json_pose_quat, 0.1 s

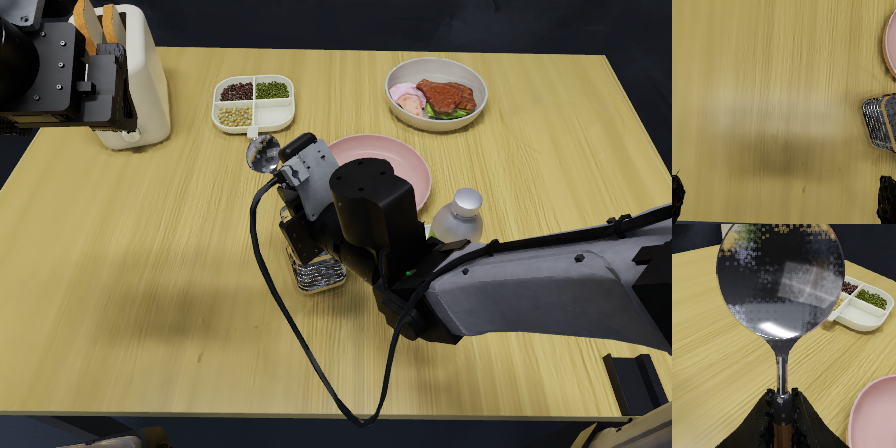R 330 93 145, 73 62 -31, 67 -74 10, 10. L 272 261 311, 44 0 -90, 4 -100 1, 94. Camera -23 28 572, 58 1 -81, 1 -100 0
{"right": {"position": [0.330, 0.093, 0.145], "rotation": [0.174, -0.744, -0.317, -0.562], "gripper": 0.010}, "left": {"position": [0.272, 0.261, 0.311], "rotation": [0.003, 0.974, 0.019, 0.226], "gripper": 0.094}}

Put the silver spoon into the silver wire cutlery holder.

{"right": {"position": [0.329, 0.090, 0.126], "rotation": [0.173, -0.751, -0.322, -0.550], "gripper": 0.000}}
